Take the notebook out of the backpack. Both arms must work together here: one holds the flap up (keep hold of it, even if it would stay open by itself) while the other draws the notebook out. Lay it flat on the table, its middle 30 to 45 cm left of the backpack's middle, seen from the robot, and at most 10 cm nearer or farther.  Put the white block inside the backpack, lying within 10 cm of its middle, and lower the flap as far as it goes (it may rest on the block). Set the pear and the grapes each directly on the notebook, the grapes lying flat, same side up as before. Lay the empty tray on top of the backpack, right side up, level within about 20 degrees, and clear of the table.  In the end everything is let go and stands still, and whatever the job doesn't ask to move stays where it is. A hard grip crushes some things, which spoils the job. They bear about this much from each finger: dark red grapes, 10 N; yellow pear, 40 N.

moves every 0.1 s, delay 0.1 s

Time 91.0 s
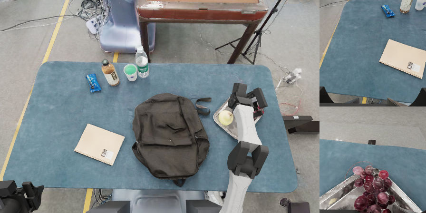C567 R624717333585553507510498400075 L395663242490569572600507507050

R498505500
R499504500
R499503500
R499503500499499501495
R499503500499499501495
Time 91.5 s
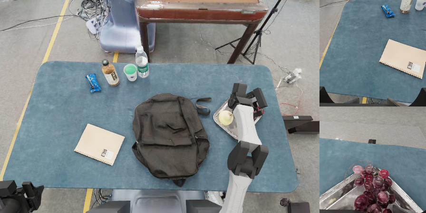C567 R624717333584553508510498401071 L395663242490569572600507507050

R499504500499499501495
R499503500499499501495
R499503500499499501495
R499503500499499501495
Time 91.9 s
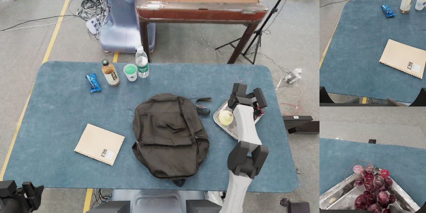C567 R624717334584553508510498401062 L395663242490569572600507507050

R499503499499500501495
R499503499499499501495
R499503500499500501495
R499503499499500501495
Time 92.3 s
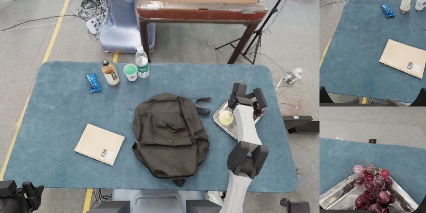C567 R624717334584553508510499401057 L395663242490569572600507507050

R499503500499500500495
R499503500500500500495
R500503499499500500495
R500503499499500500495
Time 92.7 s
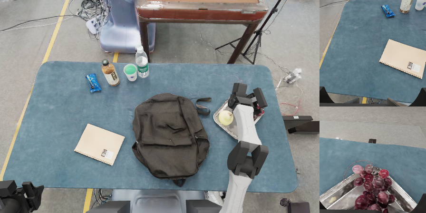C567 R624717334584553508510498401054 L395663242490569572600507507050

R499503499499500500508
R500503499
R499503499
R499503499
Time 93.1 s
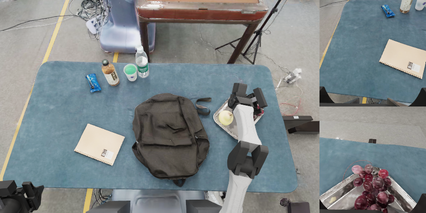C567 R624717334584554508510498401053 L395663242490569572600507507050

R500503499
R499503499
R499503499
R500503499
R499503499
R499503499
R499503499
R499503499
R499503499
R500503499
R500503499
R499503499
R499503499
R500503499
R499503499
R500503499
R500503499
R499503499
R499503499
R499503499
R500503499
R499503499
R499503499
R500497499
R500491499
R500480499
R500470501
R502454500504500499500
R503440499506500498500
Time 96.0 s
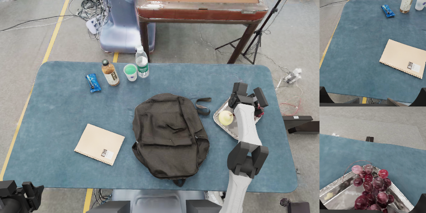C567 R623715331583556505511492401053 L395663242490569572600507507050

R501429494506500497500
R503430499509500496500
R503416500513501495500
R503424502513501495500
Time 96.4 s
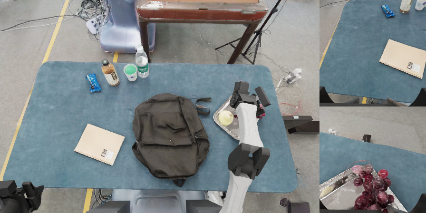C567 R622710327582558502512487402053 L395663242490569572600507507050

R495419494511496498500
R486415486510492500500
R488427486508493500500
R478430484508490502500
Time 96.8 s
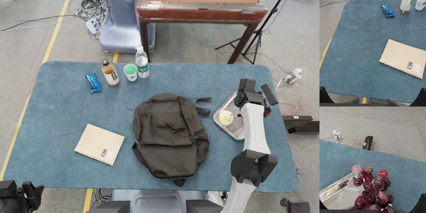C567 R620694324580559508517491402053 L395663242490569572600507507050

R467440479505486504500
R458451479502483505500
R452453488504480504500
R458459495505482502500
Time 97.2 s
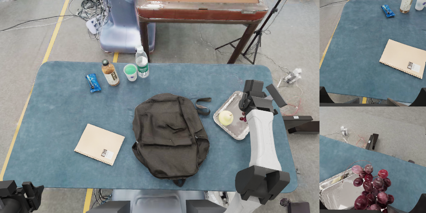C567 R611685317575564518530492405053 L395663242490569572600507507050

R457467498504481502500
R457473499504481501500
R460476499504483501500
R456475500504482501500
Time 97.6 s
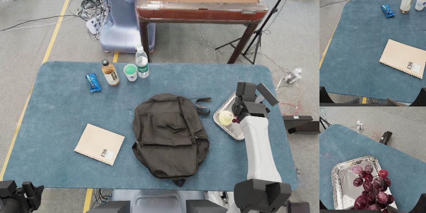C567 R598683317567567531548492412053 L395663242490569572600507507050

R455474502505481502500
R459473501505482501500
R457473501505481502500
R455474500505481502500
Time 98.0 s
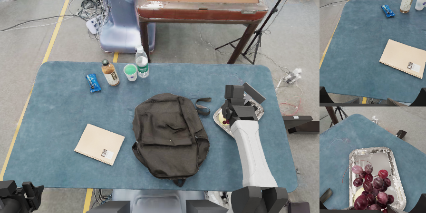C567 R585683318558570542563493423053 L395663242490569572600507507050

R458474500505482502500
R456475500505482502500
R455475501506481502500
R458475500506483502500
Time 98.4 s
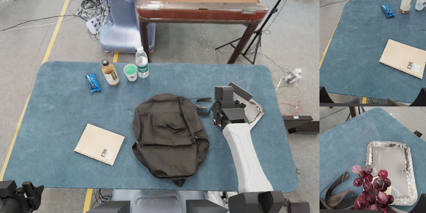C567 R573683319549572549575494434053 L395663242490569572600507507050

R456475499505482503500
R455475498505481503500
R459474498506482503500
R456474497506481503500
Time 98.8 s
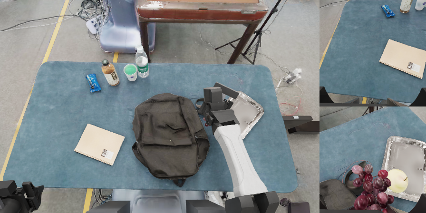C567 R560683320537574556586496449053 L395663242490569572600507507050

R454474496506481503500
R458475496506482503500
R456476495506481503500
R455476494507480503500
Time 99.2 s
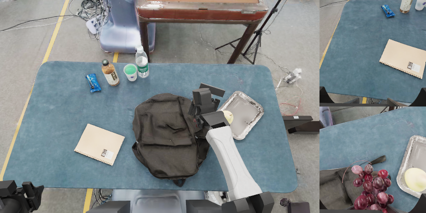C567 R546684320523576561594499466053 L395663242490569572600507507050

R460475493508482502500
R457475491508481502500
R456475491508481503500
R460475491508482503500
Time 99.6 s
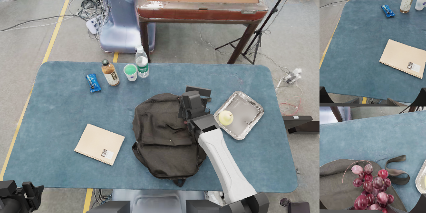C567 R532684319508575566599501486053 L395663242490569572600507507050

R458475489507481503500
R457475488507480503500
R460475489508482503500
R457476489508481503500
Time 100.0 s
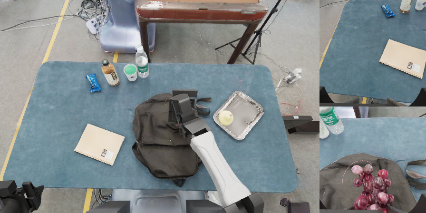C567 R521685317496574567600503503053 L395663242490569572600507507050

R456477487507480503500
R460476489507482503500
R458479489507481503500
R456481490507481503500
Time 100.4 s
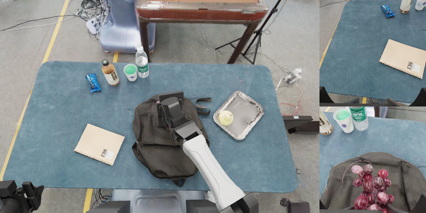C567 R507684314481572566597505523053 L395663242490569572600507507050

R459483491507482503500
R456487490506481503500
R454490491505480503500
R458493492504482502495
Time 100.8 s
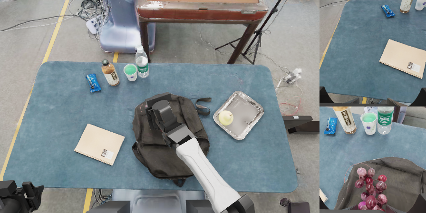C567 R494683310467569564591506541050 L395663242490569572600507507050

R455494493505482502495
R452491494506482503495
R500500500500500500495
R500500500500500500495
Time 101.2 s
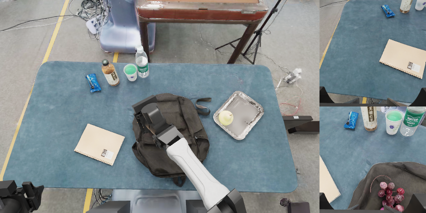C567 R484686308458569558584506554042 L395663242490569572600507507050

R504497502501502500495
R500496500501501500495
R500496500501501500495
R500496500501501500495
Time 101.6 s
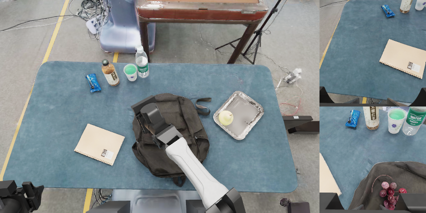C567 R484687308458570558584506554030 L395663242490569572600507507050

R500495500502501500495
R500495500502501500495
R500495500502501500495
R500495500502501500495
